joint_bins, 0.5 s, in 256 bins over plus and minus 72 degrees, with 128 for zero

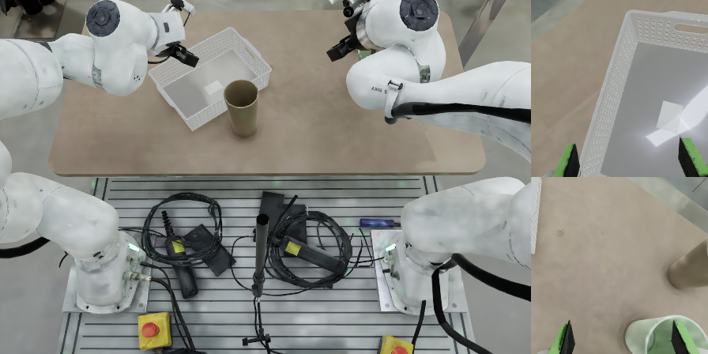R joints 16 -32 9 -157 0 161 -12, 454 -211 216, 58 19 -80, 56 -80 22, 87. L joints -21 -22 -2 -156 -1 170 16, 479 215 160, 54 -21 -82, -55 -82 -15, 87. Camera -292 -29 997, 43 2 -90, 1 -100 -2

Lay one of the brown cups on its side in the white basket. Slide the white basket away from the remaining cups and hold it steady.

127 139 139 153 130 91 147 130 136 120 119 127 126 112 105 134
